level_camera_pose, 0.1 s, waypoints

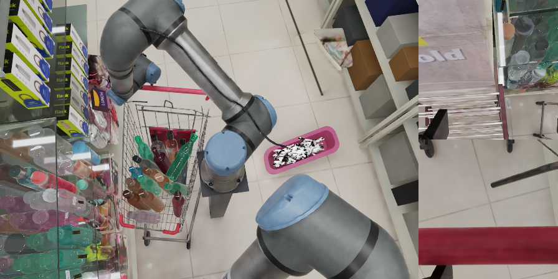R -322 1256 756, 2 100 8, -100 1 9, 87. L -250 578 -340, -48 88 -6, -10 2 99, 88. Camera 1015, 0 94 35, 100 0 0
R419814439502600508400501509087 L438645165452588494490502599088

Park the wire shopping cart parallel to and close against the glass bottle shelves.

R417813437501600508400501508088
